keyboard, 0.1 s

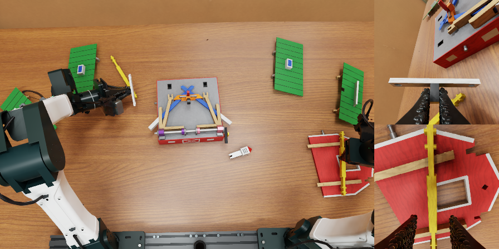R 474 726 161, 3 100 3, 98 -2 -18, 34. L -195 710 378, 84 31 44, 5 77 -64, 9. Camera 789, 0 94 35, 100 0 0

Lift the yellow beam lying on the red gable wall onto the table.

R> d1 f3 L> x9
